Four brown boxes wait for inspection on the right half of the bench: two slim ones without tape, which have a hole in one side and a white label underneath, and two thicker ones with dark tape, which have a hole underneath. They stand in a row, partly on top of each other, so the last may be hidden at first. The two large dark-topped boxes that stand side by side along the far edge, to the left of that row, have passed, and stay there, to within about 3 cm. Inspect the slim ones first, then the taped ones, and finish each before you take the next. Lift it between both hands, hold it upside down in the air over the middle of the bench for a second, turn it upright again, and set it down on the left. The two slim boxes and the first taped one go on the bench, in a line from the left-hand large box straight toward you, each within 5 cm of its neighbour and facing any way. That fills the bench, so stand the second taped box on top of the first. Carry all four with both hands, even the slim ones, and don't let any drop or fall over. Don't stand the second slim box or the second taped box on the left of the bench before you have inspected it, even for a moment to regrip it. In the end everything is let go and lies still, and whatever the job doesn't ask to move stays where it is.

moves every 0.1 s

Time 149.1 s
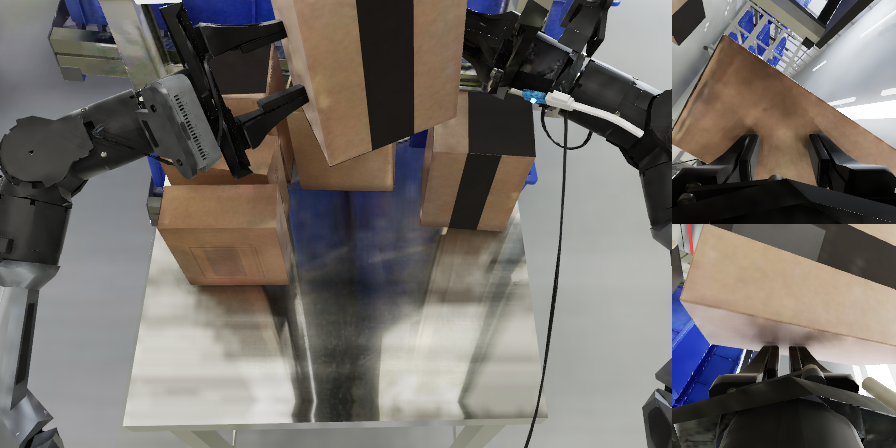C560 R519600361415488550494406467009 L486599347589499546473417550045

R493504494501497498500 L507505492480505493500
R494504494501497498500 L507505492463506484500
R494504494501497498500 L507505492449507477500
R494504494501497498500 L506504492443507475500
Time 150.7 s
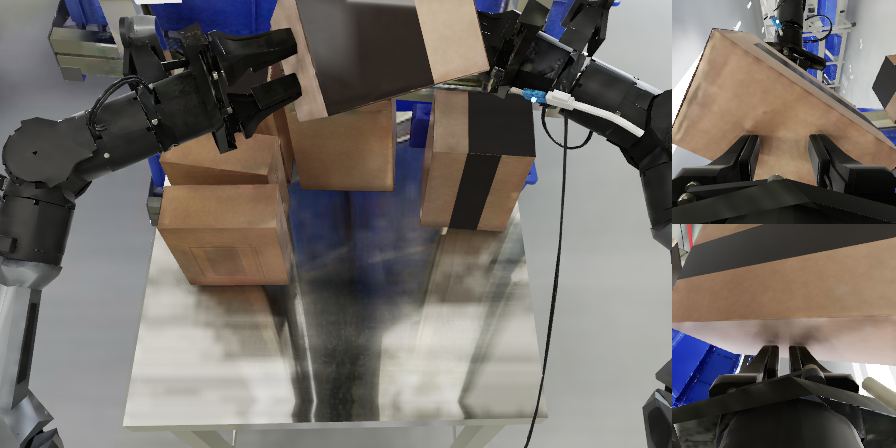C560 R520600361415488551494406467009 L486599348590499543500600502045

R493504493501496498500 L506502491444505474500
R492504493501496498500 L506500490445505474500
R488514485502494496500 L500508480461503487500
R484524478503492493500 L494518470477502499500
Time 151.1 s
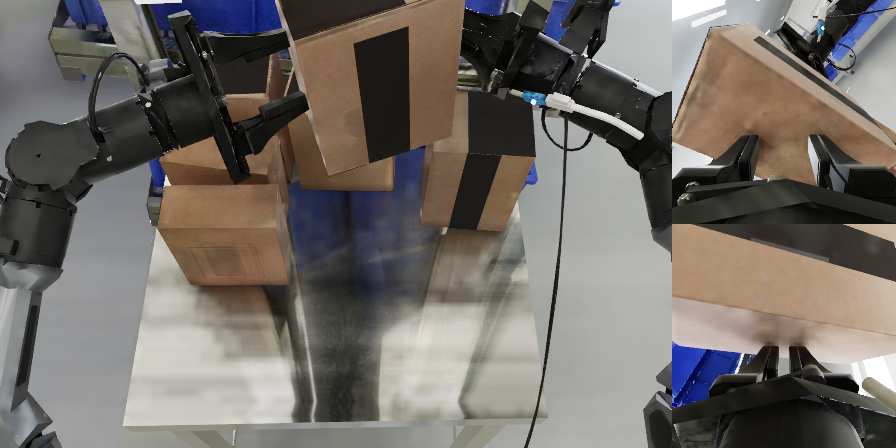C560 R519601360414488550493406466009 L485602348590502544522584451045

R482529474503490492500 L491522465490502507500
R480533473503489492500 L489526462494502511500
R481535474503490493500 L489529461495502512500
R482534478503491494500 L490529464495503512500
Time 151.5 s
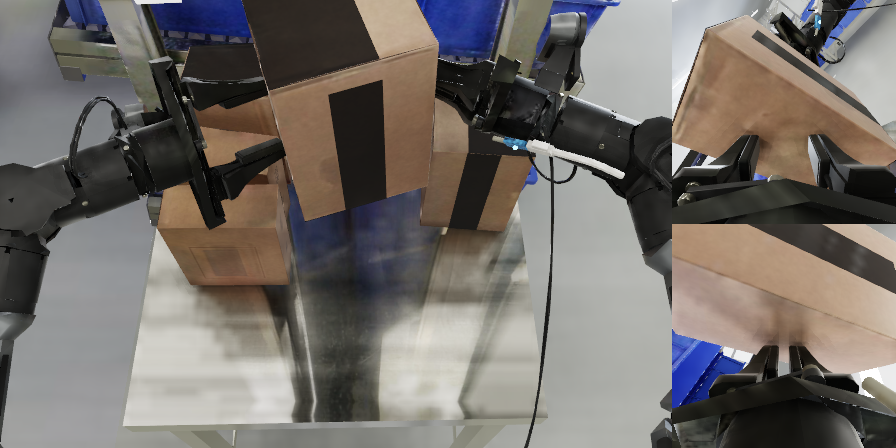C560 R513610352409493542489408462009 L479609339587513548517583446045

R483535478503491494500 L490532464495503512500
R483536478503492494500 L490535464494503513500
R485532480502493495500 L492534467494503512500
R485533481502493495500 L490537469494502511500
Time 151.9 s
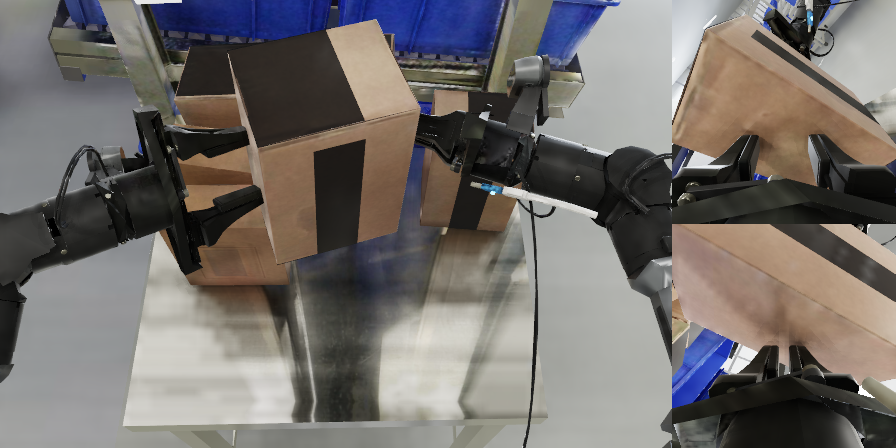C560 R509619346407499535486410458009 L475616332584522550511583445045

R484534481502494495500 L488541470493500511500
R487529485502495496500 L491537475494501510500
R487530486502496496500 L489538477495500510500
R485532486502496495500 L487542477494499509500
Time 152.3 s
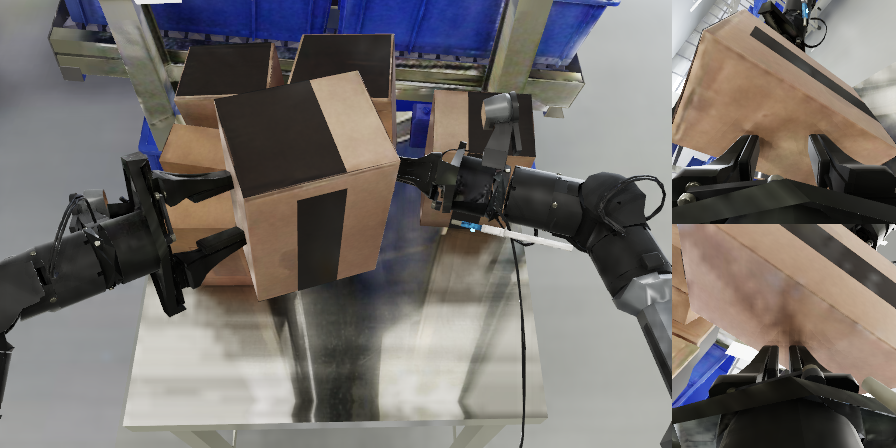C560 R503629338404504529482413454009 L469625324579529554508582444045

R488527490501497496500 L489537481495500508500
R487529490501497496500 L488539483495499509500
R485533489502497495500 L486542483495498509500
R487529491501498496500 L488537485495499508500
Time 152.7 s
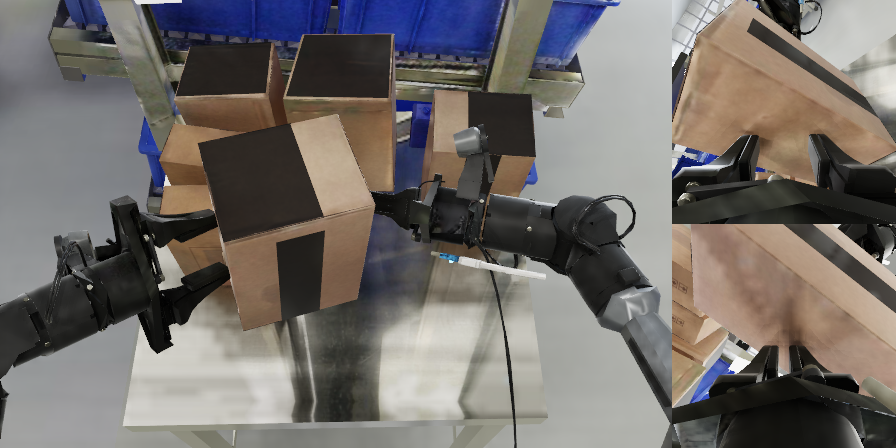C560 R498638334404510525478416450009 L463634319573535558507582443045

R486531492501498495500 L488538485495499508500
R485534492500497494500 L487540485495498508500
R486532493500497495500 L489537486495499507500
R485536494500497494500 L488540487495499508500
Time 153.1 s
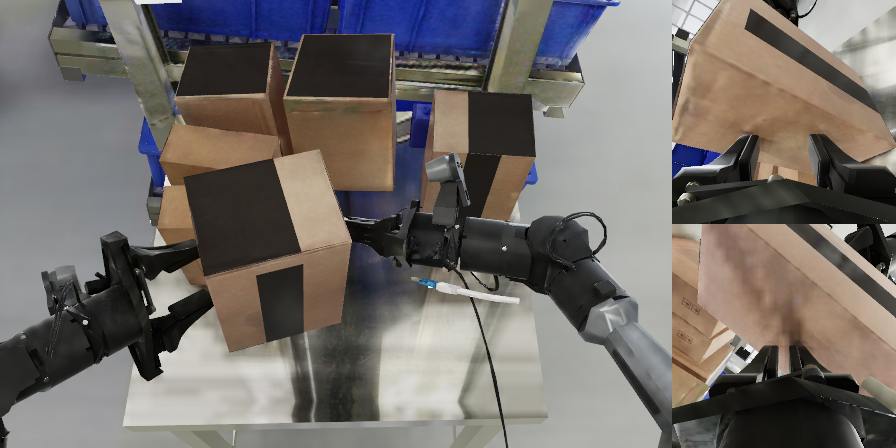C560 R493646330404515523475420446009 L458643316567539563506582443045

R482541494500497492500 L486543487495499508500
R485536496499498493500 L489538488494500507500
R484538496499498492500 L489539488494500508500
R482542495500498491500 L488542487494499508500
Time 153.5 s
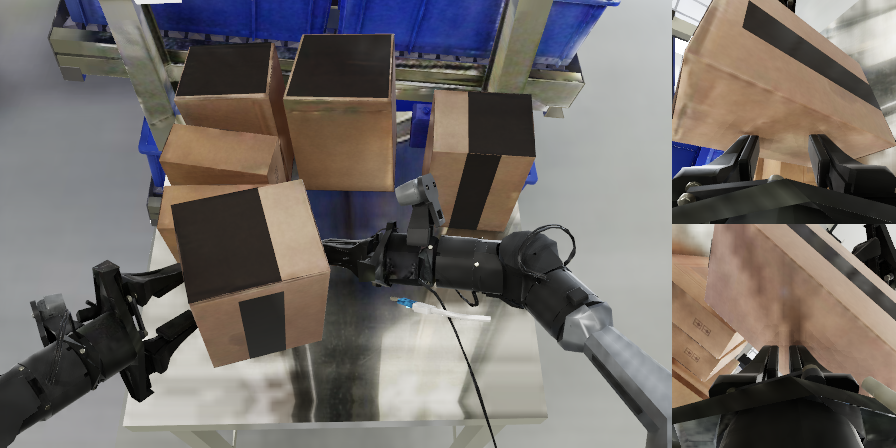C560 R487656327405522521470424443009 L452652313559542568505583444045

R487535497499498493500 L493535489494501506500
R486535498500498492500 L493535492495501505500
R483535497501498491500 L492535494496500504500
R480537498502499490500 L489540495496500504500
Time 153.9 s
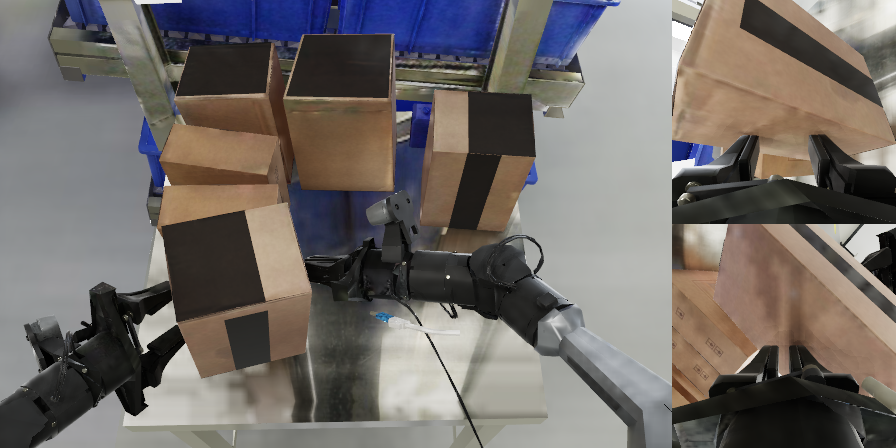C560 R482665326407530522463429440009 L446661313551546573504583445045

R479538499502499489500 L489541496496501504500
R486528499501499492500 L497530495495504502500
R488523502500499494500 L500525497495505501500
R489519504501499495500 L501523498495506500500
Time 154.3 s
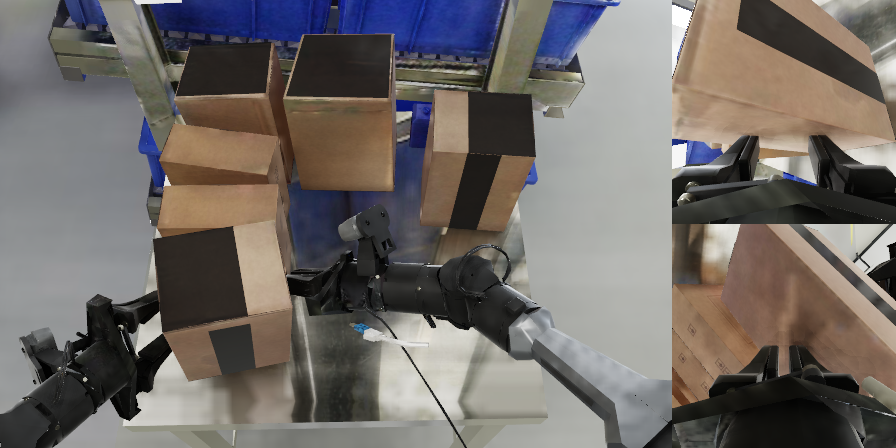C560 R477673326410538523456434439009 L441669314545548576502584446045

R489519505501499495500 L501524498495506499500
R492516504500499496500 L504521497494506498500
R494513505500500496500 L506518498494507496500
R496512505500500497500 L507516498494508496500
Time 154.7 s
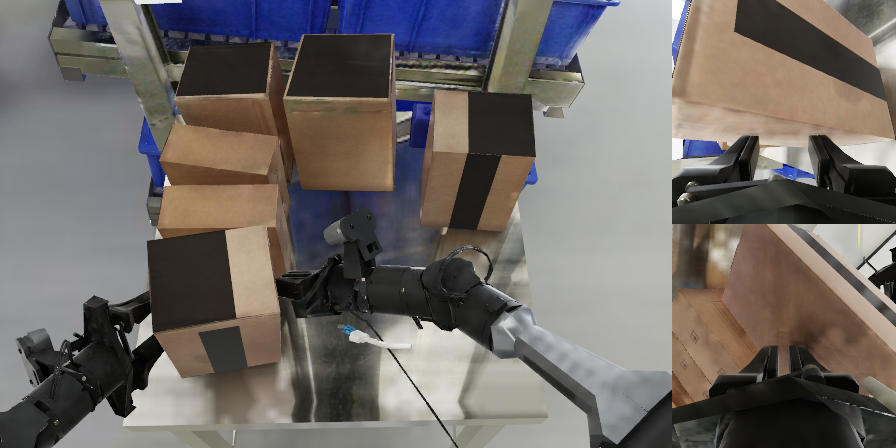C560 R474677327412541524453436439009 L437673316542548577501585447045

R497512506500500497500 L508516498494508496500
R497512506500499497500 L509515497495508496500
R498511507501499497500 L510514496495508495500
R498511507501500496500 L510513496495509495500
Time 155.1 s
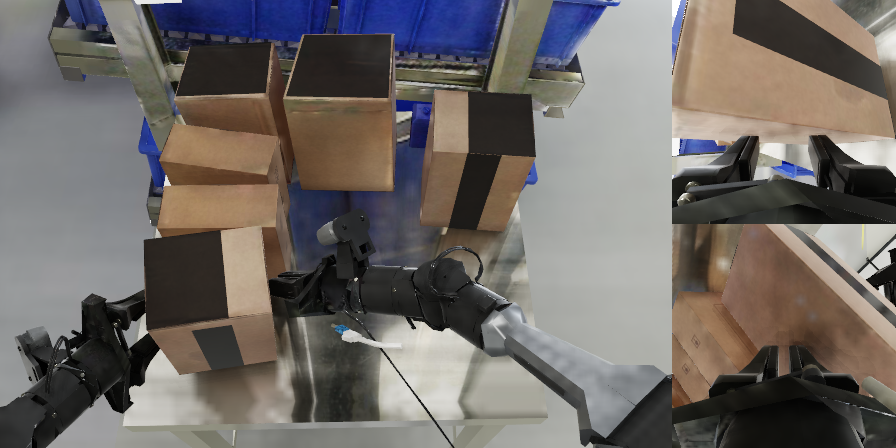C560 R472679328413542525452436440009 L435676318541548577501585447045

R499510507501500496500 L511513496495509495500
R501509506501500497500 L514510494495509495500
R503508505 L516508492494509495500
R503507504 L517507491494510495500
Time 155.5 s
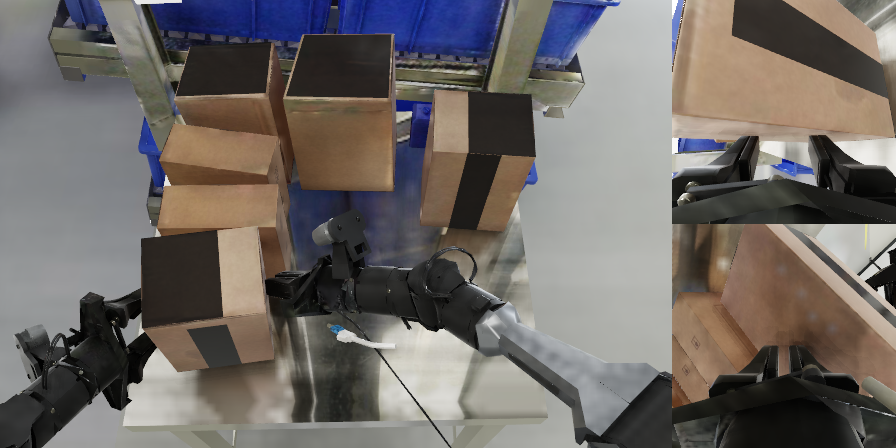C560 R471680328413543526451437440009 L434677319541548578501585447045

R504507505 L517507491494510494500
R504507505 L517507491494510494500
R504505504 L517506491494510495500
R503503504 L517504491496509495500
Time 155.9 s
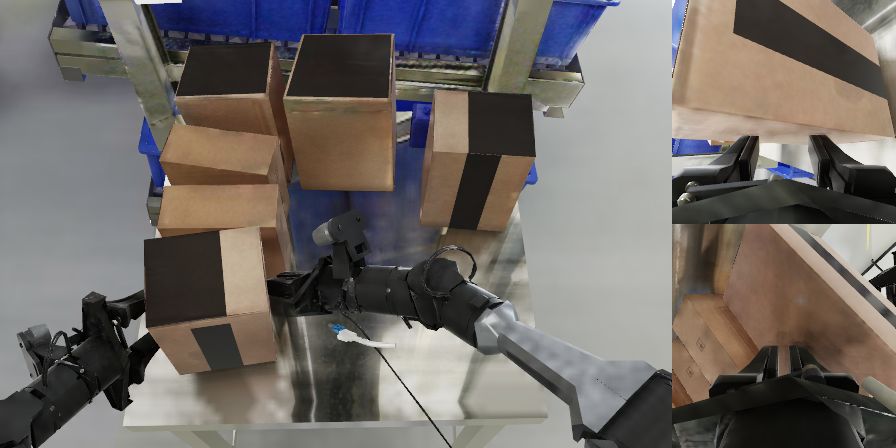C560 R472681329414544526450437440009 L435678319543549576501584445045

R502501502 L515502491497508496500
L512501492498506497500
R499498499 L510501494498505498500
R498497497 L507501496499504499500
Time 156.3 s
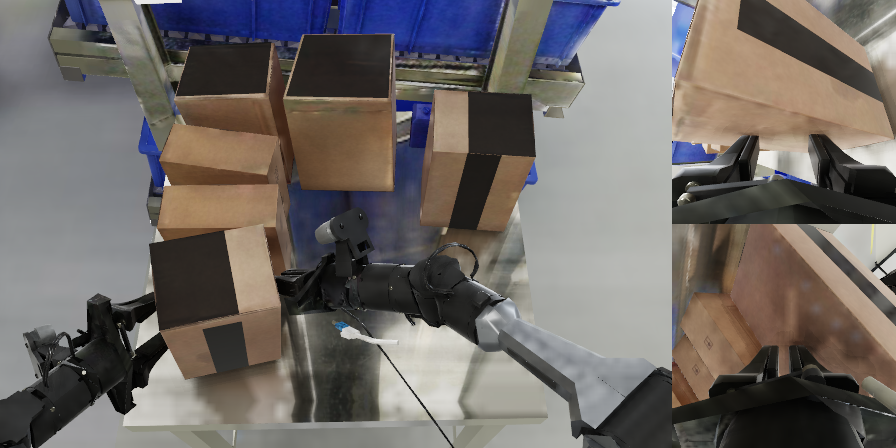C560 R473682330415545526449439440009 L437678317547549573501583444045

R498496497 L506501497499503499500
R498496497 L505501497
R497496496 L504501497
R497496497 L504501498
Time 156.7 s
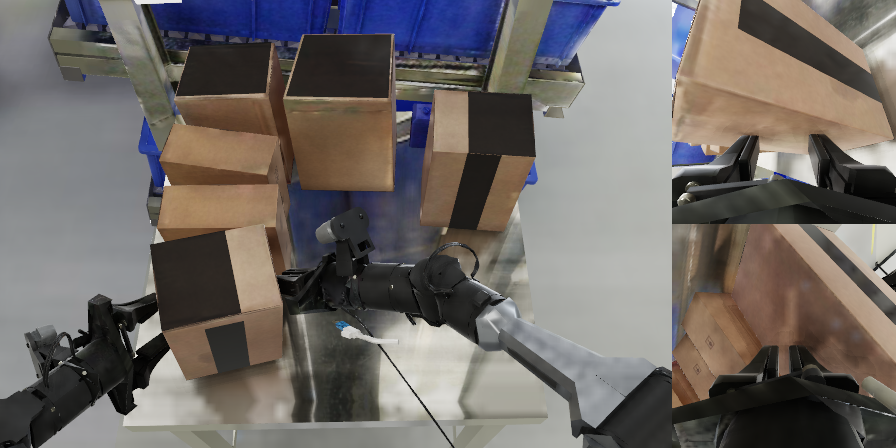C560 R473683331415545526449439440009 L437678317548549573501582443045

R497496496 L503501498
R497496496 L503501498
R497496496 L503501498
R497496496 L503501498
R497496496 L503501498
R497496496 L503501498
R497496496 L503501498
R497496496 L503501498
R497496496 L503501498
R498499496 L502508500500503500500
R499503496498500500500 L502516501500505500500
R499507496499501498500 L501522501500507500500
R499510495499502497500 L502526500500507500500
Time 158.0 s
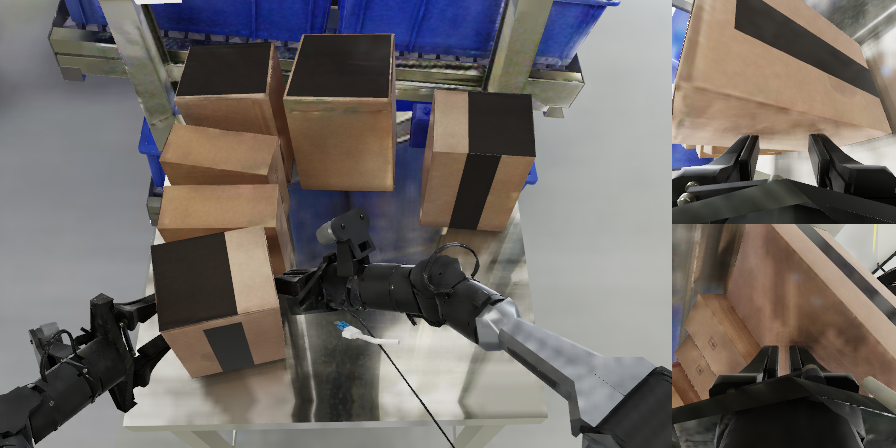C560 R474684331416546527448440440009 L437682318550549571500582443045

R498511498499502496500 L502524500500507500500
R497513500499502496500 L503521502500506500500
R498509501 L504514500500505501500
R498505501 L504508498500504501500
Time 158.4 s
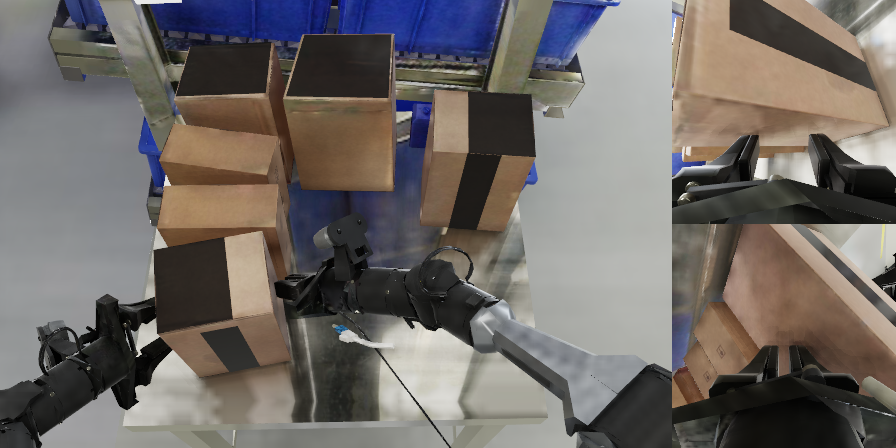C560 R474687331418550527445441441009 L436687320553549569498582443045

R501503504 L502504497500503501500
R503504507 L500503498
R506505511 L498502499
R508507514 L495502500
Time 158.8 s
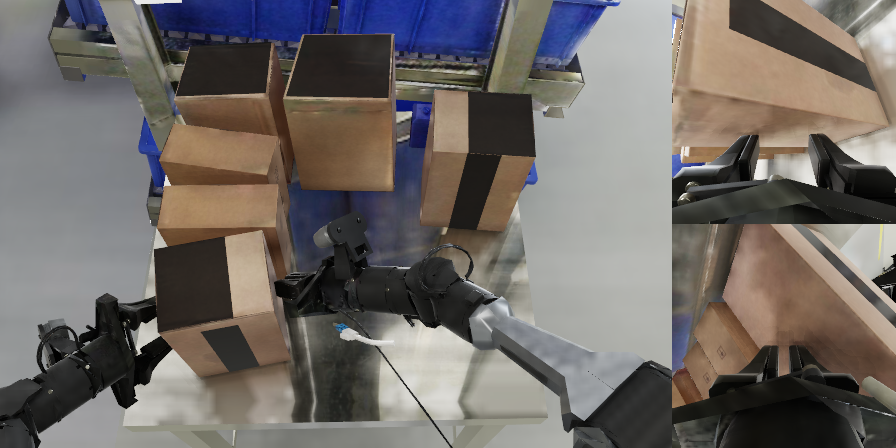C560 R474687331417549527446441440009 L436688320554549568498582443045

R511507514 L491502500
R515506514 L488502500
R514506513500504499500 L489501500
R515507512500505498500 L488500500500497503500
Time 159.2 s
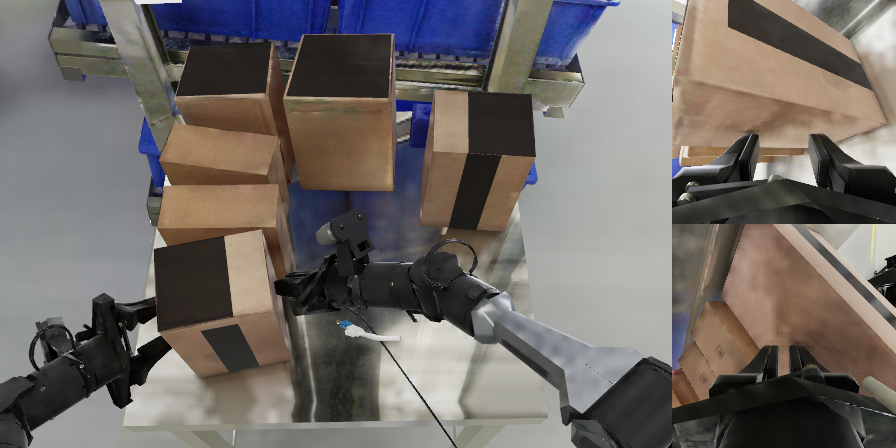C560 R474687332416548524449440438009 L435688320557548566497582443045

R517508512500506497500 L486500499500496504500
R518509511500506497500 L485499498499495504500
R520510511500506496500 L483499498499494504500
R522512510500506496500 L483499498499493504500
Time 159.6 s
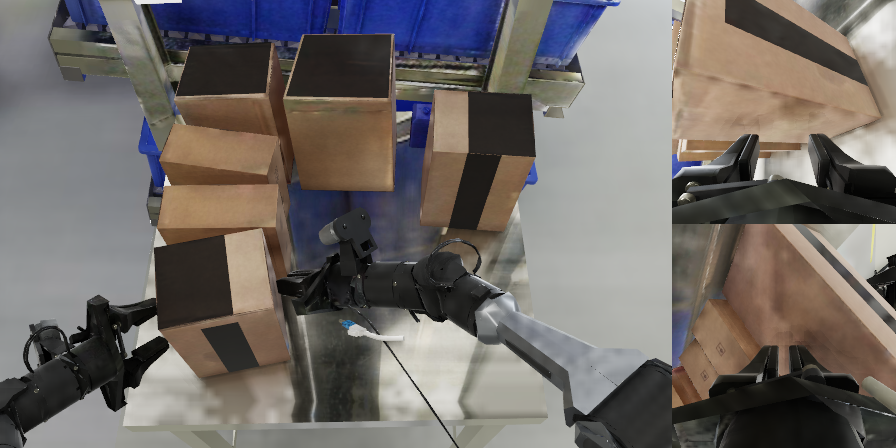C560 R475687332415548524449440438009 L433688319557550566497581442045

R520512511500507496500 L486498499500493503500
R518512511500506496500 L489498500500494503500
R516511511500506496500 L490499501500495503500
R515511512500506497500 L491500501500496503500
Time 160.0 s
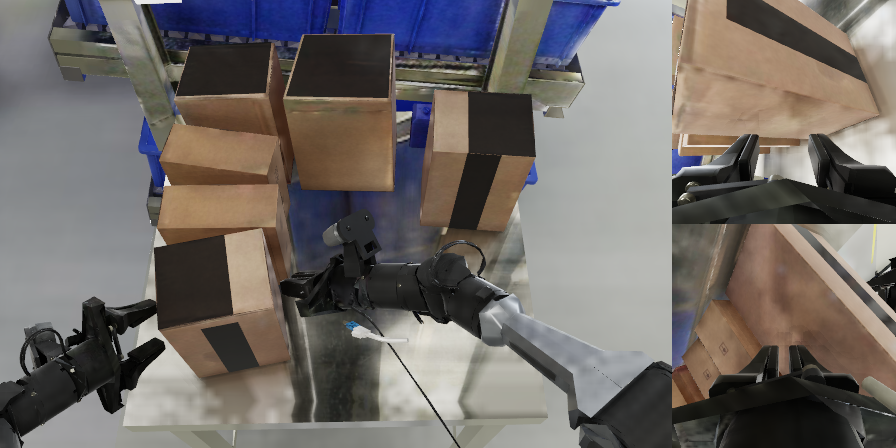C560 R476687331416548524449441438009 L432688319555550567497581441045

R515511512500506497500 L491500501500496503500
R515512512499506496500 L491499502500496503500
R512510510499506497500 L492500502500496502500
R508506508500505498500 L493500502500497502500
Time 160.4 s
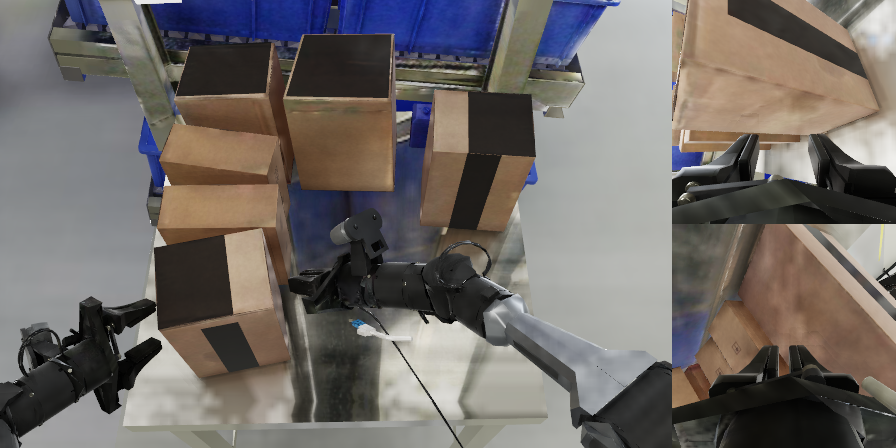C560 R479689333418550527445442440009 L431687319553551568497581441045

R505504504500503498500 L495501501
R502501503 L497501501
hold
hold
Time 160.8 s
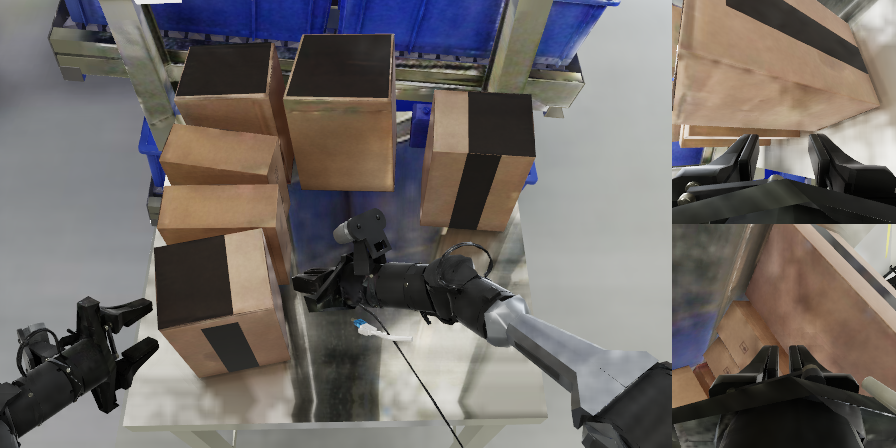C560 R480689334419550529443442441009 L430688319551552569497581441045

hold
hold
R505494500502499501500 L492491503502497507500
R510488501503499501500 L483482507505494514500
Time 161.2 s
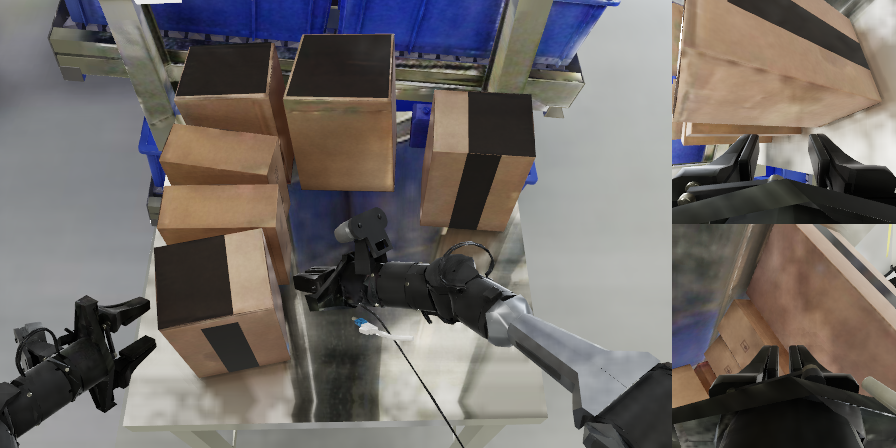C560 R481688335419550530443443441009 L428686320548553570495582442045

R514482503504500502500 L479471510507493517500
R516481502504500503500 L480465512507493516500
R513485501502499503500 L483469510506494512500
R517481503503500503500 L484462513508492511500
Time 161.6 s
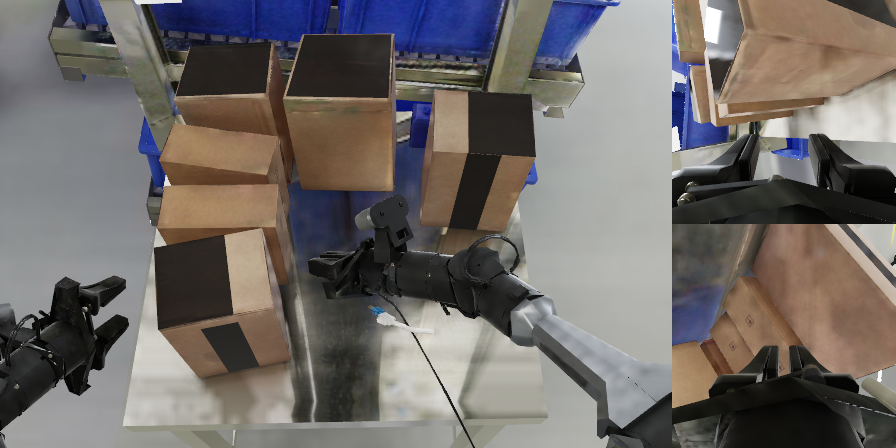C560 R486682337418546534443444440009 L423676323535554577484584448045

R522476506504501504500 L484453517511491511500
R528470509505504504500 L491447522512493509500
R531468511506505504500 L496446526512495506500
R533468512506506504500 L509448528510499502500
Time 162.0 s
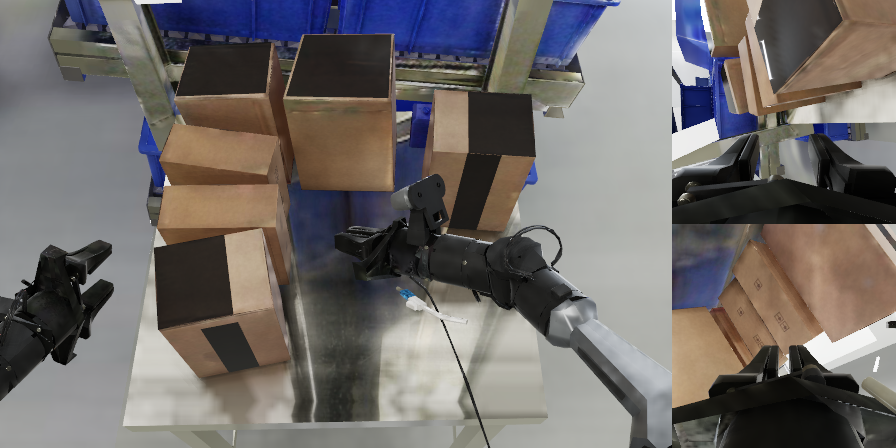C560 R496670341419540543442447438009 L424659328530547583479588458045

R535469513506507504500 L517451530509502499500
R538470515506508504500 L525455532509504498500
R539470516507509504500 L529457533509505498500
R537475515506508503500 L529464530507504497500
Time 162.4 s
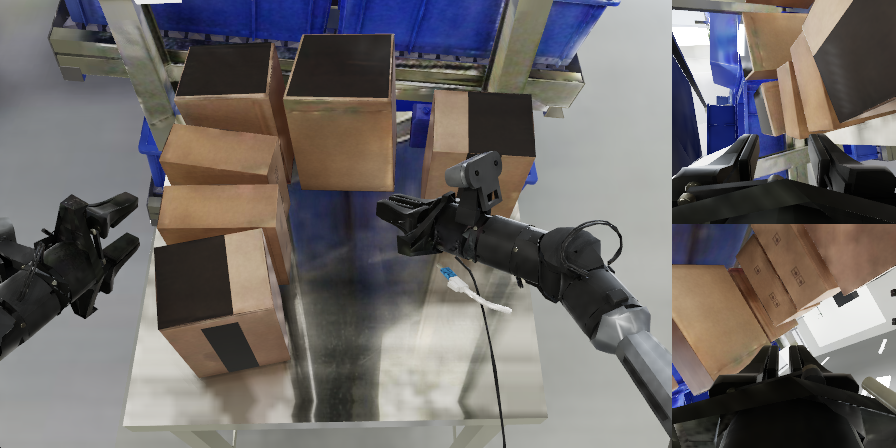C560 R510659346423532554437451440009 L436647337542541581478591465045

R533479514505508502500 L528470527505503495500
R529483513504507502500 L526474524505502495500
R529485513504507502500 L526477524505501494500
R531485514503508502500 L527478524504501494500
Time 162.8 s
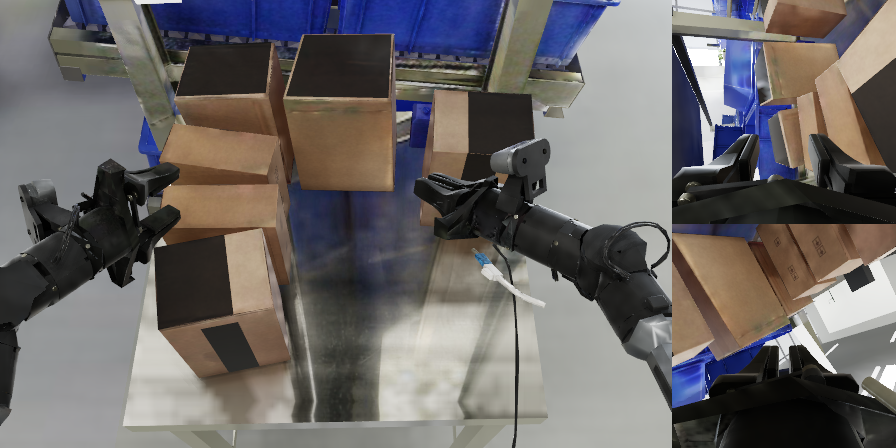C560 R521653350428528563432453443009 L449642343553539576482592466045

R531486514503508501500 L528478523504500494500
R533488514503508501500 L529477523504500494500
R534491514502509501500 L529478523504499494500
R534493514501509501500 L528478523504498494500
